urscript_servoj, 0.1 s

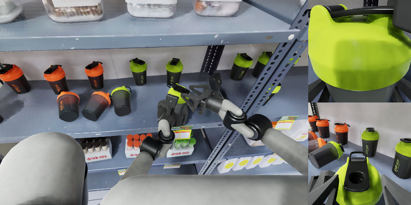R joints 9 57 -15 -132 38 0 -17, 501 -73 141, 65 76 -7, 76 -65 0, 58. L joints 20 14 -31 -117 -5 5 2, 518 -44 59, 89 -46 -4, -46 -89 0, 75. Torso joints 688. Base. Camera 63 62 532, 70 -1 -72, 0 -100 1
servoj([0.1610, 1.0026, -0.2571, -2.3106, 0.6557, -0.0002, -0.2906]) # right
rq_move(90) # right
servoj([0.3562, 0.2519, -0.5341, -2.0347, -0.0883, 0.0798, 0.0316]) # left
rq_move(41) # left
set_torso([0.688])
set_base([0.000, 0.000, 0.0000])

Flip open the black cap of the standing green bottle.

servoj([0.1430, 1.0034, -0.2849, -2.2984, 0.6553, -0.0070, -0.2906]) # right
rq_move(103) # right
rq_move(77) # left
set_base([0.000, 0.000, 0.0003])
